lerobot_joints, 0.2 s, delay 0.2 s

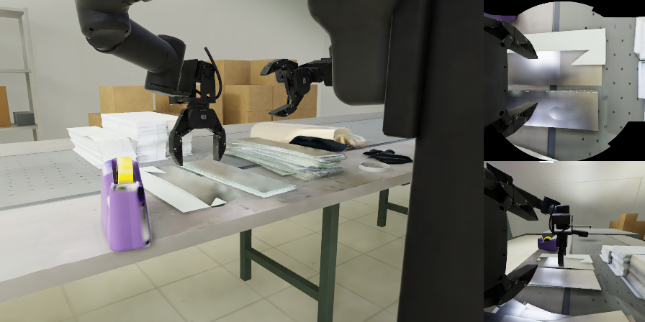R joints -47 -65 60 -104 -144 53 0, 354 -48 207, -1 95 -31, 2 -31 -95, 107. L joints -72 41 -92 -97 153 31 76, 398 131 31, 0 2 -100, 2 -100 -2, 107. Camera -399 581 254, 78 -58 -22, -59 -80 0
{"right_j1.pos": -47.2, "right_j2.pos": -65.2, "right_j3.pos": 59.7, "right_j4.pos": -103.6, "right_j5.pos": -144.1, "right_j6.pos": 53.2, "right_j7.pos": 0.4, "right_grip.pos": 99, "left_j1.pos": -72.5, "left_j2.pos": 41.3, "left_j3.pos": -91.7, "left_j4.pos": -97.4, "left_j5.pos": 153.2, "left_j6.pos": 30.6, "left_j7.pos": 75.6, "left_grip.pos": 99}

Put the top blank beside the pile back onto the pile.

{"right_j1.pos": -40.5, "right_j2.pos": -64.0, "right_j3.pos": 57.5, "right_j4.pos": -94.3, "right_j5.pos": -129.5, "right_j6.pos": 57.4, "right_j7.pos": 27.7, "right_grip.pos": 100, "left_j1.pos": -73.0, "left_j2.pos": 45.5, "left_j3.pos": -96.0, "left_j4.pos": -97.9, "left_j5.pos": 149.1, "left_j6.pos": 32.4, "left_j7.pos": 70.7, "left_grip.pos": 100}
